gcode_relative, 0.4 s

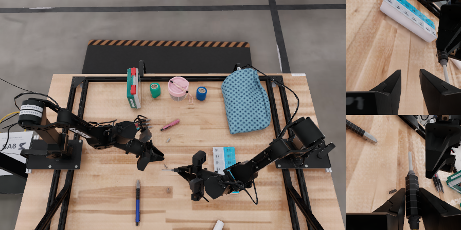R -86 -14 90, 36 86 -38, 74 -2 67, 13. L -30 63 84, -22 -87 -44, -81 -9 59, 17. Camera -305 5 1044, 43 1 -90, 0 -100 -1

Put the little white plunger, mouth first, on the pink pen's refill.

T1 G91 G1 X0.0 Y0.0 Z0.0 A0.0 B0.0 C0.0 S0.0
T2 G91 G1 X20.4 Y-1.4 Z-11.8 A1.2 B-2.5 C3.5 S18.2
